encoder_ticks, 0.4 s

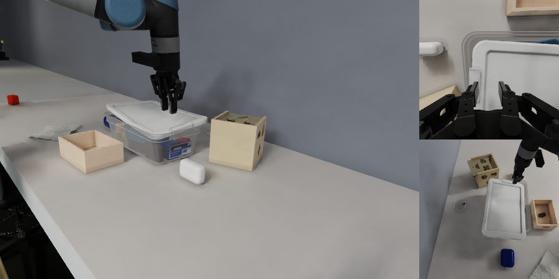R joints -206 -83 99 -111 -83 153, 566 -95 169, 13 6 -99, -3 100 6, 31. Camera 72 -748 348, 68 66 -32, 71 -70 6
-296,1104,3175,784,1099,3785,31

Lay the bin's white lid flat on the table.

-313,1173,3104,768,1117,3818,31
